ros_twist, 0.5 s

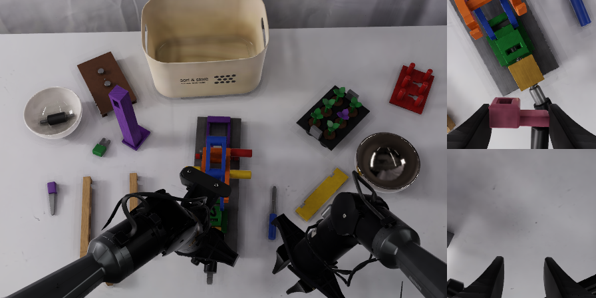R 206 -119 73, -16 37 -91, -85 -52 -6, 32. L 263 30 127, 21 -14 -97, -53 -85 1, 45. Camera -3 -4 968, 45 -1 -89, -3 -100 0

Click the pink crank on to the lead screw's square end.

right_twist: {linear: {x: 0.014, y: -0.015, z: 0.013}, angular: {x: 0.27, y: 0.12, z: -0.40}}
right_gripper: {position: 0.033}
left_twist: {linear: {x: -0.092, y: -0.031, z: -0.042}, angular: {x: 0.02, y: 0.07, z: 0.51}}
left_gripper: {position: 0.000}
